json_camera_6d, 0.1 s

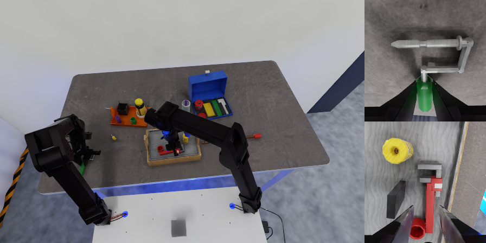R -42 101 844, 7 51 86, 24 82 -51, 31. L -470 204 904, -10 84 53, 99 7 8, 18. Camera 881, -1 -55 -83
{"right": {"position": [-0.042, 0.101, 0.844], "rotation": [0.967, -0.246, 0.063, 0.243, 0.824, -0.512], "gripper": 0.031}, "left": {"position": [-0.470, 0.204, 0.904], "rotation": [-0.030, -0.540, 0.841, 0.994, 0.070, 0.081], "gripper": 0.018}}

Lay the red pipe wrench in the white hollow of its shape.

{"right": {"position": [-0.050, 0.107, 0.841], "rotation": [0.970, -0.227, 0.085, 0.236, 0.810, -0.538], "gripper": 0.030}, "left": {"position": [-0.470, 0.204, 0.904], "rotation": [-0.030, -0.538, 0.842, 0.994, 0.070, 0.080], "gripper": 0.000}}
